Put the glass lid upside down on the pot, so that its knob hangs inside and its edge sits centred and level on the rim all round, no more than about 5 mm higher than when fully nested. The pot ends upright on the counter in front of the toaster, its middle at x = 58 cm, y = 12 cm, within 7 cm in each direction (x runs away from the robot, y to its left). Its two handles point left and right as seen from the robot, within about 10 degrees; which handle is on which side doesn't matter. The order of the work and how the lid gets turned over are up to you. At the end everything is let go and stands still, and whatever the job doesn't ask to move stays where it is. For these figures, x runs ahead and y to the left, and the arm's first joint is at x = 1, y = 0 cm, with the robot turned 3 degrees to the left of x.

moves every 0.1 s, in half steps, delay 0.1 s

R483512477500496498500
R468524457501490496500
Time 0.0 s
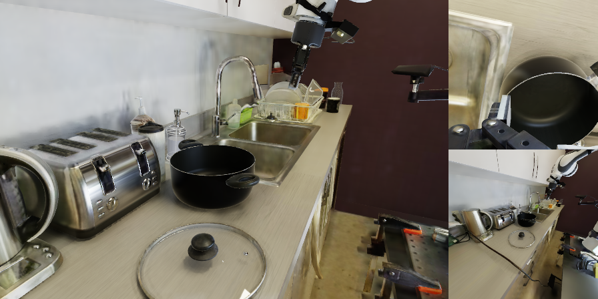C519 R543527439478598497476492403086e649437367

R453536436503486494500
R456532445503488496500
R452534444503490496495
R452534442503490496495
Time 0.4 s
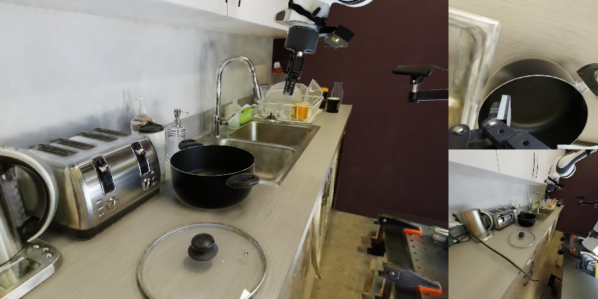C519 R538531431481598497483493402086e646437368

R447536435503488496495
R458528447502492498500
R456530445502492498500
R454532442503492496500
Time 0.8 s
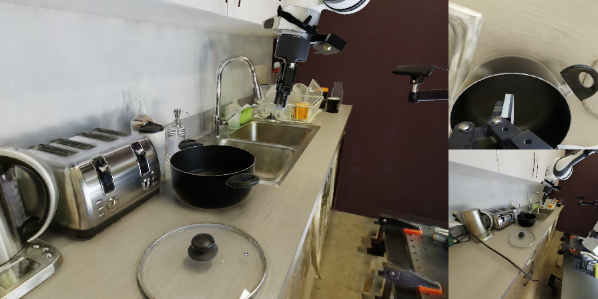C519 R531536422484599496489495401081e642436369

R447536435503490496500
R456528447502492498500
R452530446503492496494
R450532444503490496494
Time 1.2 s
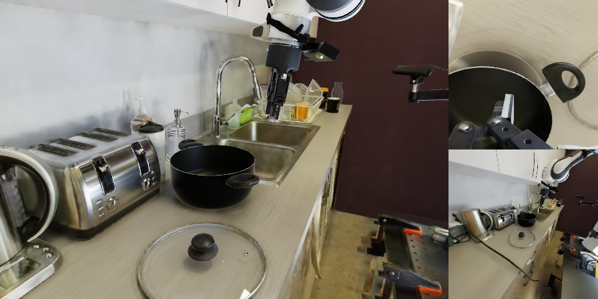C519 R525541414486599497495496400081e637436369

R445534437503488496494
R451524450503492496500
R447526449503492496500
R444526447503490496500
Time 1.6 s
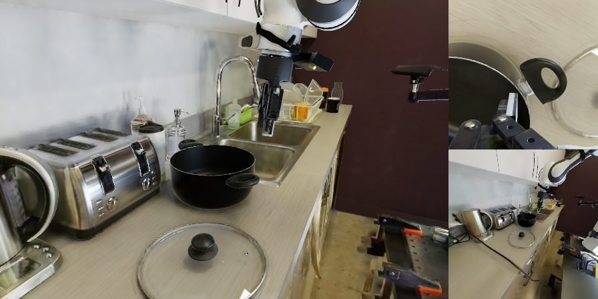C519 R520547405488599497502497400075e632436370

R437530440503488496500
R445524451503492496500
R443528451503492496495
R441530448503490496495
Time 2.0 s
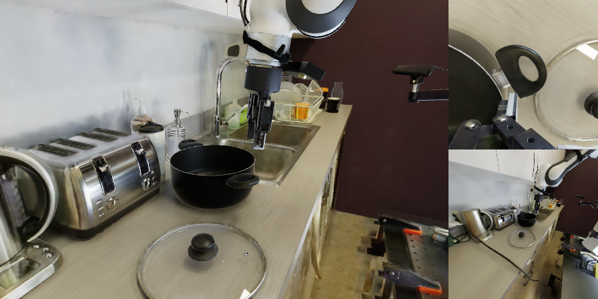C519 R514551396491600496508497400075e625437370

R436534442505488495495
R447526453505492497500
R445532451505492497500
R445536453505490497500
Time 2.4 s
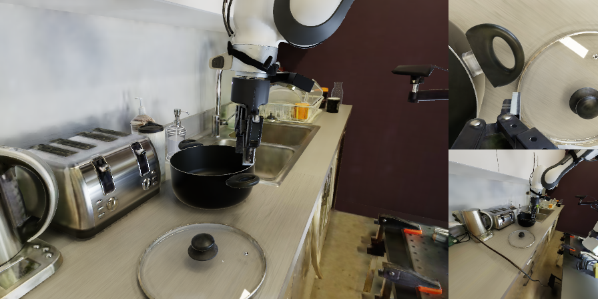C519 R508556387493600496514497401070e618439370

R440542446507488495500
R448532458507490497500
R446536455507490497500
R445540453505490497500
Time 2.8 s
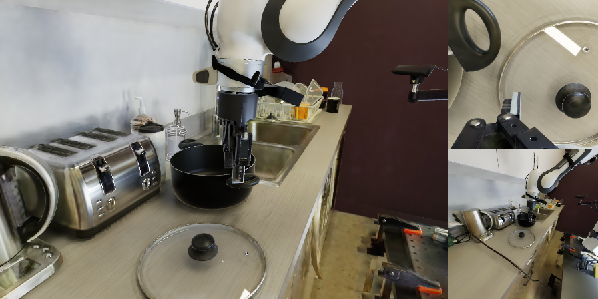C519 R502562380496600497520498402070e610441369

R443542451505490497500
R448536458505492497500
R449534462507492497500
R454528469506494499500
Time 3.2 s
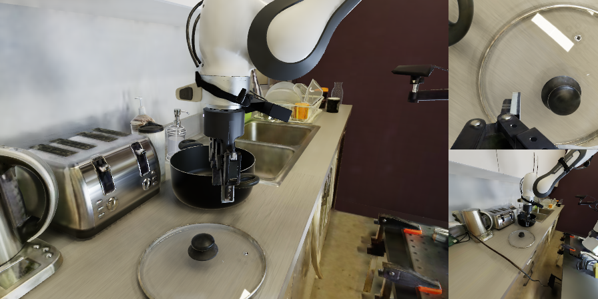C519 R497569372498600497526498403070e602444369

R458524471504494499500
R464518474504496499500
R467514479
R472510484504498501500
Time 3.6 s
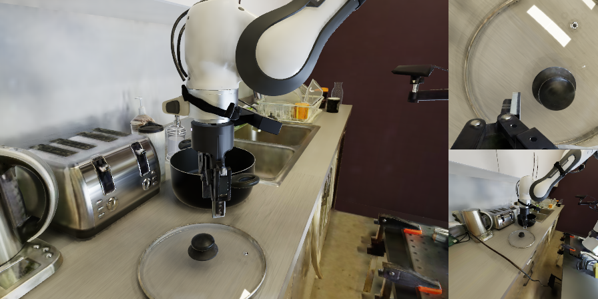C519 R493573368499600498529498404070e596447368

R476508486504498501500
R478508488504498501500
R476506488504498501500
R476508486504498499500
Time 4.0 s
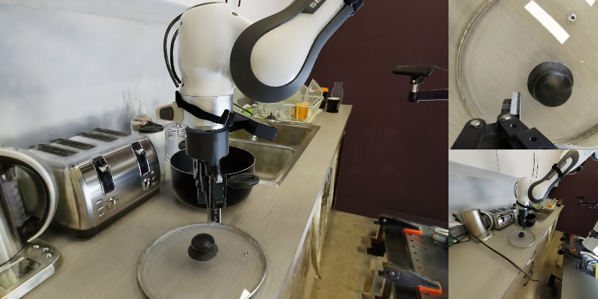C519 R491575365500600498530498405070e594449368

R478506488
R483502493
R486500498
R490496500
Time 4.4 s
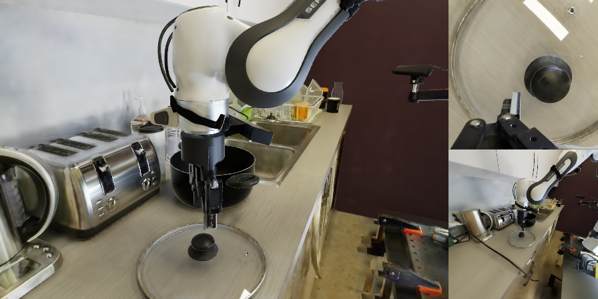C519 R489576364500600498531498405070e592450367

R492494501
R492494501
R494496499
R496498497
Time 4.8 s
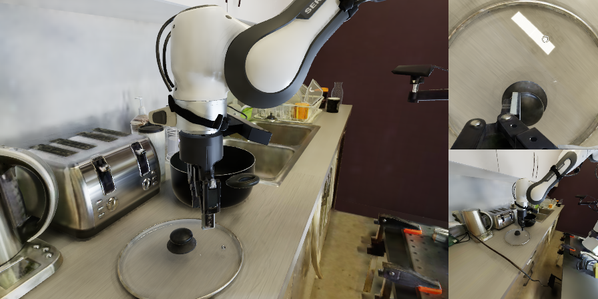C519 R488576364500600499531499405070e592450367

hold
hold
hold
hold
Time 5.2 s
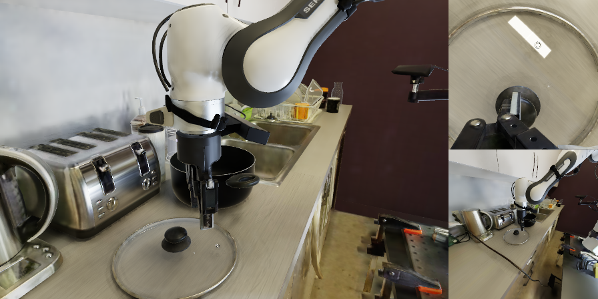C519 R488576364500600500531500405070e591451367

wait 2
R474504512
R446508524
R433512530
R424518535
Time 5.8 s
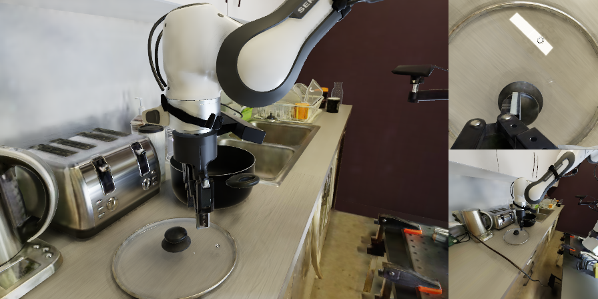C519 R485575364500600500531500405070e589452367

R424522535
R441520527
R460518520
R478526513500494500500
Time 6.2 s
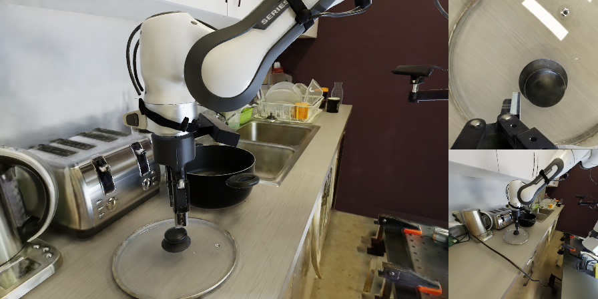C519 R475578368500600500529500404070e582458369

R491534509500494502500
R495528507500494502500
R495530507500494502500
R493528509499494504500
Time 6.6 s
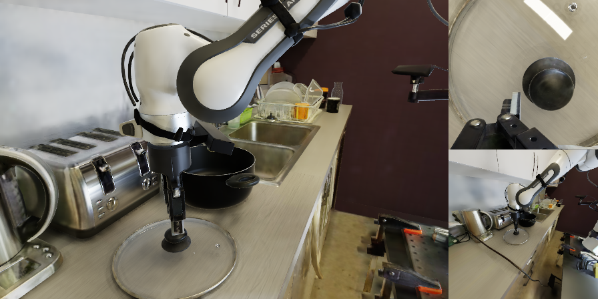C519 R475582369502600500529500404070e579461369

R491526509499494504500
R489526508499494506500
R489524508499494506500
R491524509499494506500
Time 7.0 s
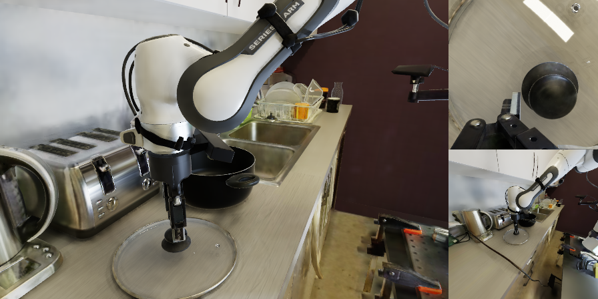C519 R475586368502600500529499404070e578462369

R491522509499494504500
R493518509499494504500
R493512509499494504500
R490508511499494506500
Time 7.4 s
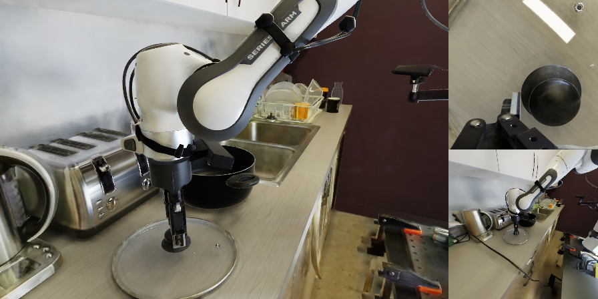C519 R475589368502600500529499404070e577463369

R490504511499494506500
R490502511499494506500
R491502509499494504500
R491502509499494504500
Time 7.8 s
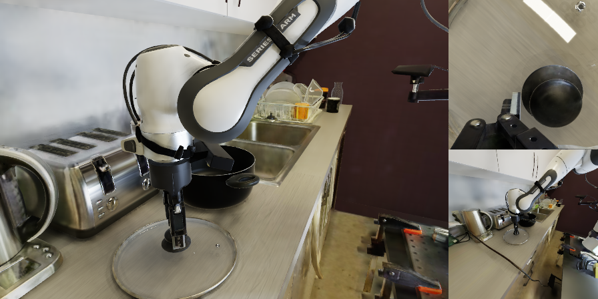C519 R474589368502600500529499404070e577464369

R493502507499494504500
R495502505
hold
hold
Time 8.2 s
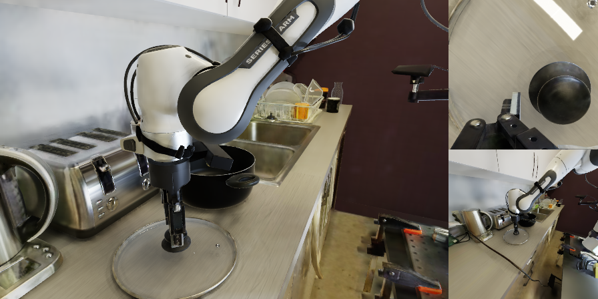C519 R473589370500600500532500405070e576464369

R503500496
R503500496
R503500496
R503500496
R503500496
R503500496
R503500496
R503500496
R503500496
R503500496
R503500496
R503498496
hold
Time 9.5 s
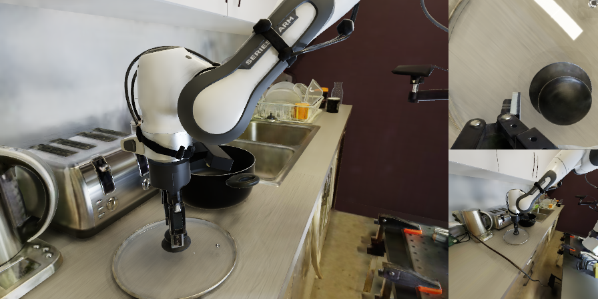C519 R473590370500600500532500405070e576464369

hold
hold
R502498498500500500460
R502498498500500500460
R502498500500500500460
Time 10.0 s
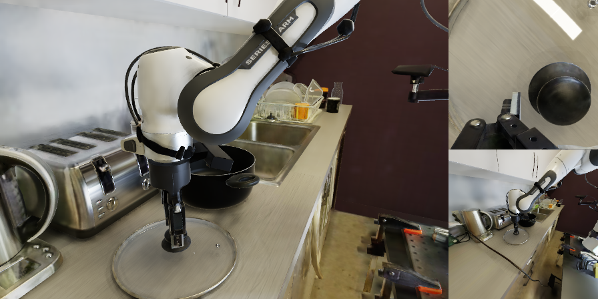C519 R473590370500600500531500405063e576464369

R502498500500500500460
R502498500500500500460
R502498500500500500460
R502498500500500500460
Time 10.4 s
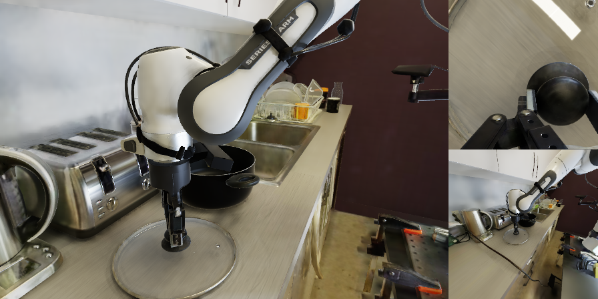C519 R473590369500600500531500405046e576464369

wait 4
R504480486
R508464473
R515460444
R519456420
R516458424
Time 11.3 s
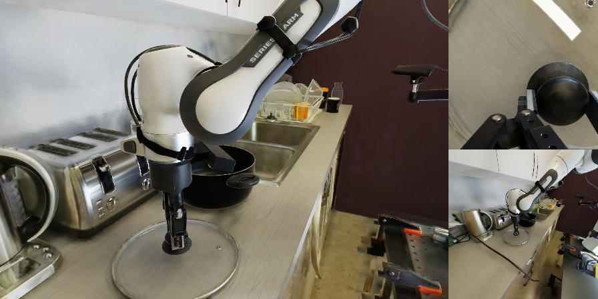C519 R475589365500600499533499406046e577463368

R517464420
R519470420502506500490
R518474422504508501490
R511476445504506501490
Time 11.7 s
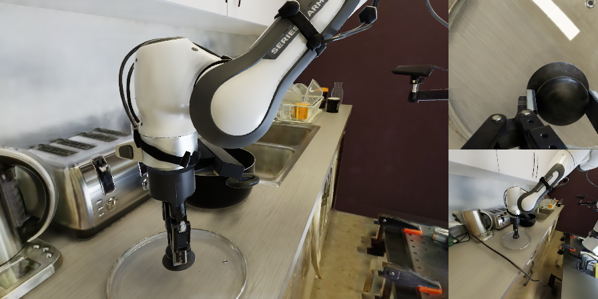C519 R478587352501600498534498406046e579460364

R507480453504506503490
R504482462504506503490
R501484468504506503490
R499484469504506503490
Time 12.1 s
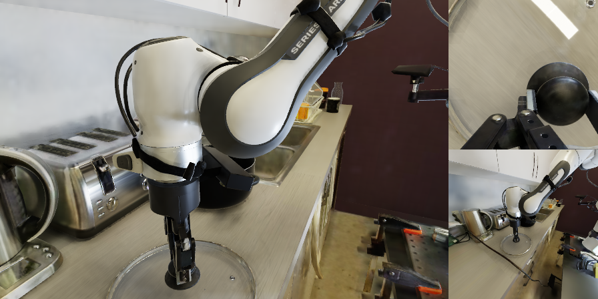C519 R480587343501600498534498406046e580460361

R495482479504506503490
R492486485503506505490
R491490491503506505490
R491494493505506505490
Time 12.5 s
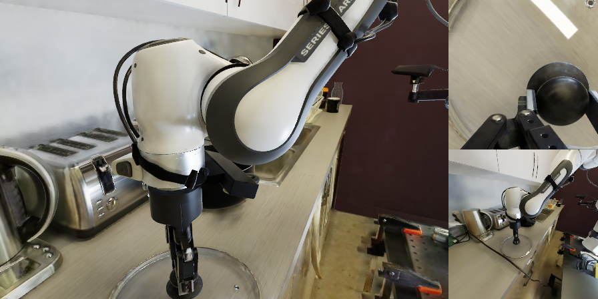C519 R482588339502600498534498406046e580460360

R491498491506506503490
R489494492506506503490
R484496498506504503490
R482502501505504505490
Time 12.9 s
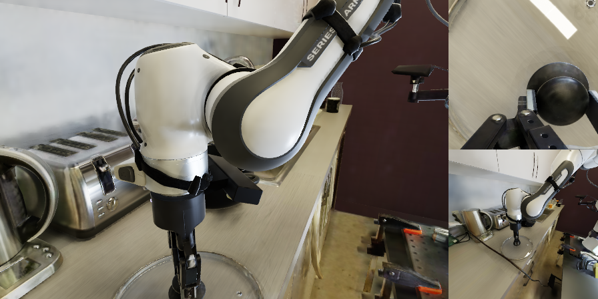C519 R483589338502600498533497406046e580460359

R481502503505504505490
R483502505506504503490
R485502506506504503526
R485502506506504503526
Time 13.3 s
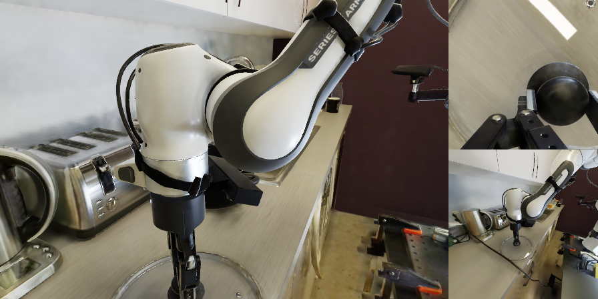C519 R482589337501600498533498406046e580460359

R485502506506504503526
R485502506506504503521
R487502506506504501509
R489502504
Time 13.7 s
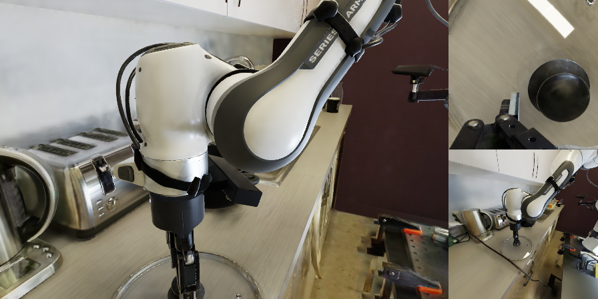C519 R482589338500600499532499405072e580460359

R490502500
R492504499
R494506499
R498506500
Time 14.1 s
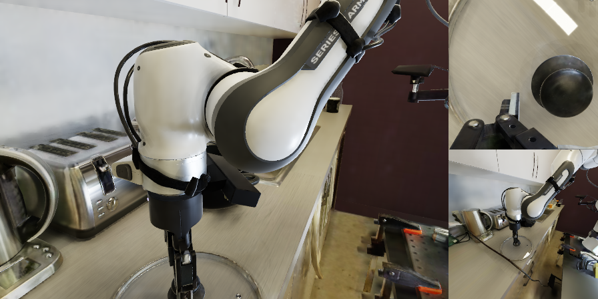C519 R481589338499600500531500405072e580460359

R500506502
hold
hold
R502496502
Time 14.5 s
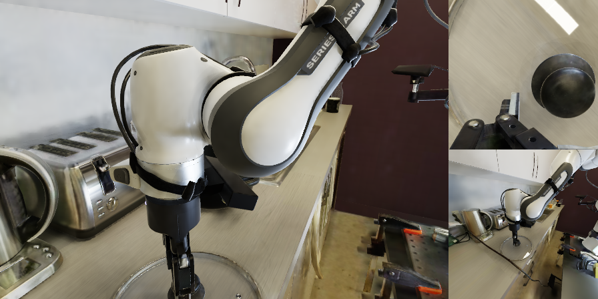C519 R480590338500600500531500405072e579461359

R502496502
R502496502
hold
hold
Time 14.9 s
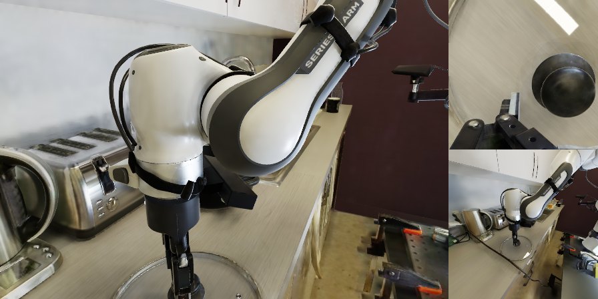C519 R480589338500600500531500405072e579461359

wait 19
R505466505500498500500
R507428509500496500500
R519406537500488500500
R528396565498478500500
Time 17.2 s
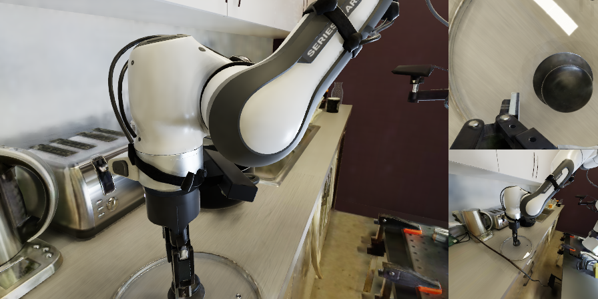C519 R481585339500600501532501405072e581459359

R538414583498474500500
R542438592496474499500
R545456586496474499500
R534476558494480499500
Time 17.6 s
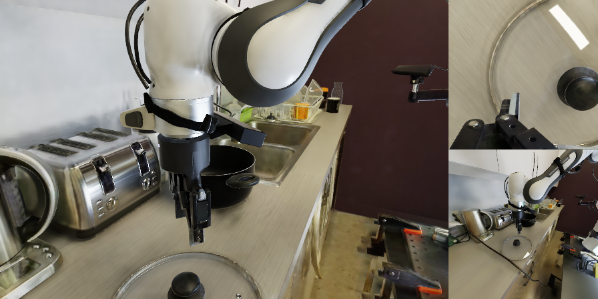C519 R484571351500600502543502410072e590452363

R532476552494480501500
R530472553494480501500
R533466562494476501500
R527470551492482501500
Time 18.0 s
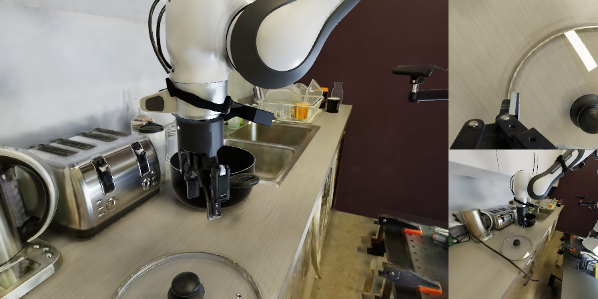C519 R489568362500600503553502415072e596448366

R528472555492482501500
R529476559492480501500
R534480568492476501500
R527484551492482501500
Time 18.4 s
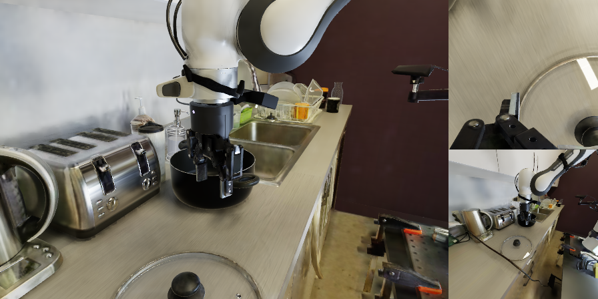C519 R494564372500600503562502421072e601445368

R528488555492480501494
R528492557492478501494
R530496567492474501494
R524496554492480501500
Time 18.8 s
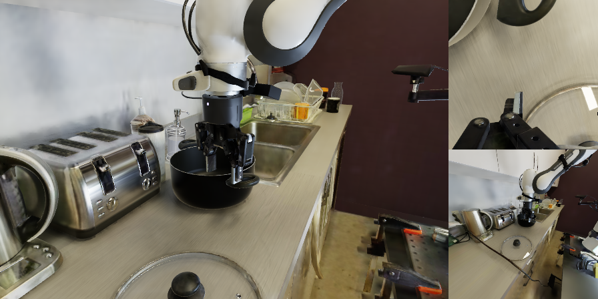C519 R499562383501600503570501429066e604443370

R523496558493480503500
R523496560493478503500
R526496569493474505500
R520496556493480505500
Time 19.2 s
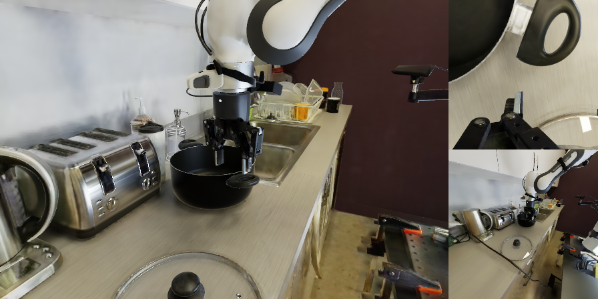C519 R504563394502600503578500438066e607442372

R519496560493480505492
R519496562493478507492
R519496572493476507492
R513496557493482507500
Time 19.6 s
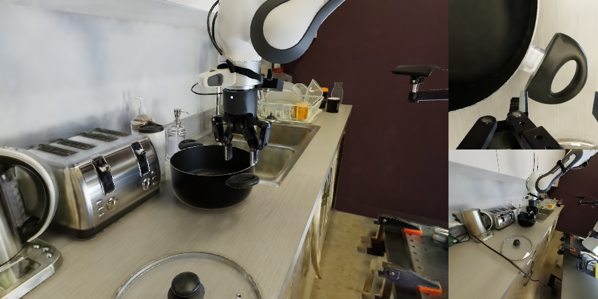C519 R509562404503600503585499447058e609442374

R513496561493480507500
R515496563495478507500
R516496569495476507500
R511496558495480507500
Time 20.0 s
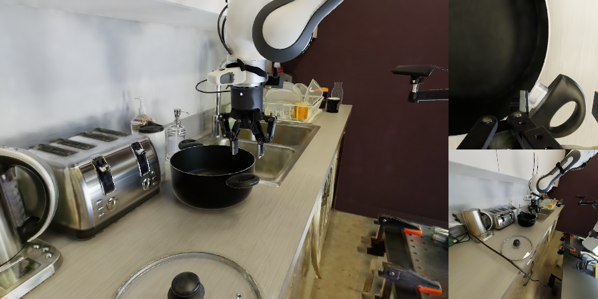C519 R513562415504600502590498457058e610441376

R508496554495482507492
R505498545495484507492
R502498539495486509492
R499498534495488509500
